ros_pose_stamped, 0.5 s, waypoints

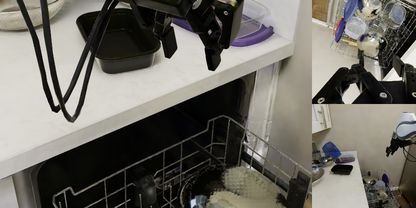R 449 113 258, 28 3 -96, -27 96 -4, 56. Camera 52 -270 568, 54 61 -57, 75 -66 0
pose: {position: {x: 0.4488, y: 0.1130, z: 0.2585}, orientation: {x: -0.137, y: 0.980, z: -0.002, w: 0.143}}
gripper: {position: 0.0561}

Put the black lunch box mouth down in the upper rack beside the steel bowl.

pose: {position: {x: 0.5899, y: 0.2762, z: 0.2095}, orientation: {x: -0.263, y: 0.939, z: 0.110, w: 0.191}}
gripper: {position: 0.0570}
